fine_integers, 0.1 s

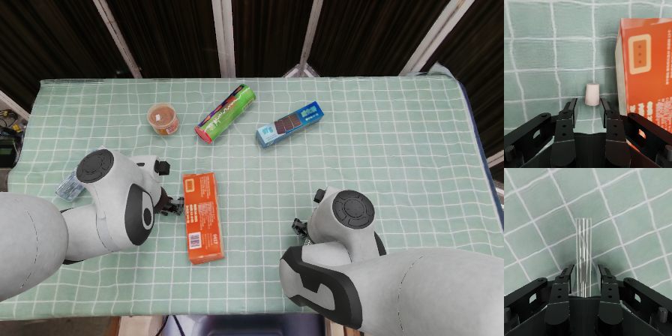R 356 -171 24, 0 0 -100, -37 -93 0, 30. L 419 209 26, -1 -17 -98, 1 -98 17, 29. Camera 233 2 844, 36 -1 -93, 2 -100 2
35597,-17147,2371,-30822,5996,34,2988,41881,20917,2559,29681,177,-97,2949

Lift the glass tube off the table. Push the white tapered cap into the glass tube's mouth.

35535,-16879,2308,-30814,5957,39,2982,41910,20551,2491,29502,-77,1,2957
